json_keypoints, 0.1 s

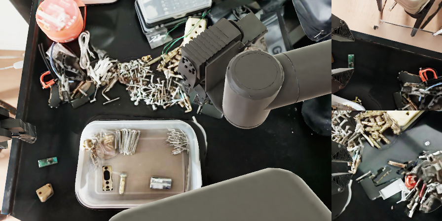R 340 -89 79, 2 2 -100, -89 -46 -3, 20. L 308 302 113, 0 0 -100, 3 -100 0, 49. Camera 142 21 802, 24 -5 -97, -19 -98 0
{"right": {"points": [337.6, -92.1, 199.2, 357.6, -79.9, 79.9, 322.4, -98.4, 78.7]}, "left": {"points": [308.1, 302.4, 232.9, 308.9, 267.8, 112.9, 306.9, 336.7, 112.9]}}

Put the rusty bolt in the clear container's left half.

{"right": {"points": [375.3, -136.0, 198.4, 394.8, -128.5, 78.5, 356.0, -141.4, 78.3]}, "left": {"points": [308.0, 302.5, 232.8, 308.8, 267.8, 112.9, 306.8, 337.0, 112.8]}}
